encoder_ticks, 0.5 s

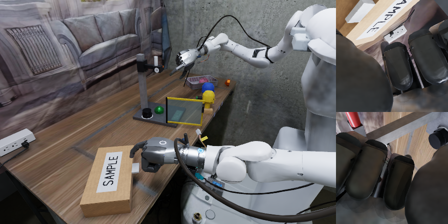R joints -36 -40 -12 -107 -84 55 0, 559 -61 215, 63 18 -76, -29 -85 -44, 74, tips -53 -119 236, -52 -210 237, -13 -141 136, 7 -140 130, 21 -146 122. L joints 115 40 -22 -122 52 20 20, 376 495 101, 46 25 -85, 73 44 52, 73, tips -71 129 221, -71 216 220, -25 149 130, -6 151 126, 10 156 118. Camera 98 807 546, 44 -74 -51, -86 -51 0
1641,1596,1908,826,1096,2676,2047,74,-53,-119,236,-52,-210,237,-13,-141,136,7,-140,130,21,-146,122,3360,2501,1796,656,2634,2277,2275,73,-71,129,221,-71,216,220,-25,149,130,-6,151,126,10,156,118

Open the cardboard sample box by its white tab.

1641,1596,1908,826,1096,2676,2047,76,-53,-119,236,-51,-209,237,-13,-140,136,7,-140,130,21,-146,122,3273,2489,1890,694,2681,2354,2279,49,-65,141,221,-65,202,221,-25,149,130,-6,151,126,10,156,118
